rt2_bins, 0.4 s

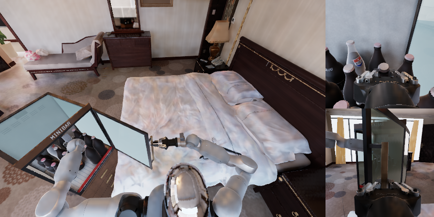R 388 152 419, -2 99 -14, 100 2 0, 17. L 467 865 313, 46 71 -54, 84 -54 -1, 24. Camera -68 73 1261, 70 0 -72, 1 -100 1

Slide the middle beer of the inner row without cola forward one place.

0 128 128 128 128 128 128 255 112 91 127 125 130 123 255
